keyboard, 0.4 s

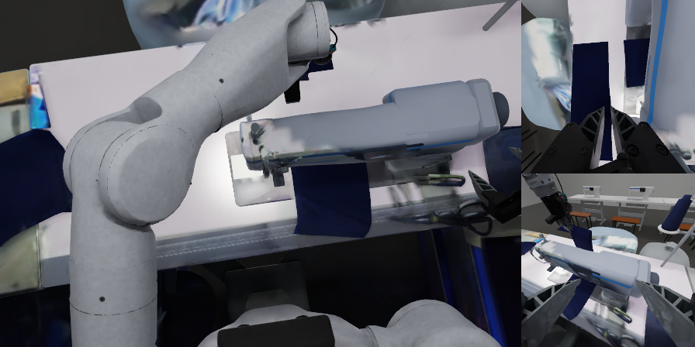R 390 771 156, -40 60 70, 88 2 48, 82. L 42 863 352, 0 98 18, 14 18 -97, 9. Camera 1108, 0 98 18, 100 0 0

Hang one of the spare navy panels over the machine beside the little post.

L> d63 r1 w2 i3 j1 x9
